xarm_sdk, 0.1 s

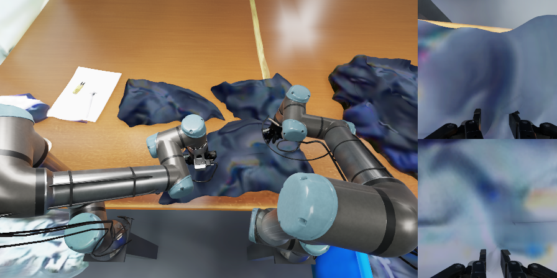R 417 -318 137, -2 7 -100, -10 99 7, 23. L 294 4 134, 2 -6 -100, -11 99 -6, 40. Camera -100 -21 1004, 51 -1 -86, 1 -100 1
right.set_servo_cartesian([416.8, -317.9, 137.1, 176.2, -0.9, -173.9])
right.set_gripper_position(219)
left.set_servo_cartesian([294.4, 3.6, 133.6, -176.6, 1.0, -173.4])
left.set_gripper_position(393)

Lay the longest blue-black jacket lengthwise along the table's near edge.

right.set_servo_cartesian([416.7, -296.0, 136.3, 176.1, -0.9, -174.7])
right.set_gripper_position(0)
left.set_servo_cartesian([299.2, 25.5, 135.6, -176.1, 1.3, -174.2])
left.set_gripper_position(35)
